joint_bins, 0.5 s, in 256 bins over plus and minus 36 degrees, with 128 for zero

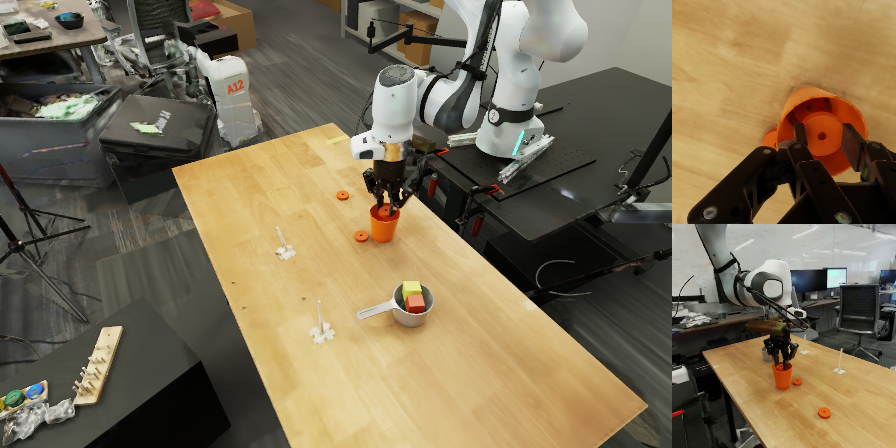R joints 8 20 5 -136 -5 154 -6, 483 113 94, -3 -1 -100, -38 93 0, 36. Camera 935 747 755, -32 -66 -68, -89 45 -1

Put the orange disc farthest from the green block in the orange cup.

127 130 128 126 128 132 127 0
